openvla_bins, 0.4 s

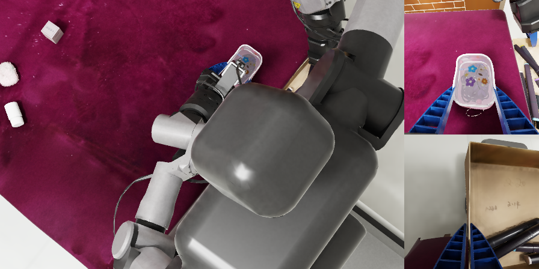R 339 -166 1568, 30 59 75, -63 71 -31, 6. L 85 -150 1483, 46 -54 71, 80 60 -7, 62. Camera 1492, 0 -15 -99

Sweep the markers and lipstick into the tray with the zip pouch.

128 128 128 128 128 128 0 95 125 125 131 135 131 128
